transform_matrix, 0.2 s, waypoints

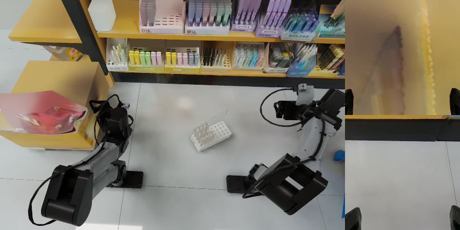R 278 -395 200, 75 4 -66, 5 -100 -1, 84. L 244 383 160, 59 80 -12, -21 0 -98, 90. Camera -166 40 857, 50 3 -87, 5 -100 0
right matrix: 0.661 0.050 0.749 0.278 0.028 -0.999 0.042 -0.395 0.750 -0.006 -0.661 0.200; gripper: 0.084
left matrix: 0.782 -0.206 0.589 0.244 -0.601 0.000 0.799 0.383 -0.164 -0.979 -0.124 0.160; gripper: 0.090

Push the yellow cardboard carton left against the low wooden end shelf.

right matrix: 0.660 0.051 0.749 0.278 0.029 -0.999 0.042 -0.395 0.751 -0.006 -0.661 0.200
left matrix: 0.882 -0.162 0.443 0.218 -0.450 -0.006 0.893 0.413 -0.142 -0.987 -0.078 0.171
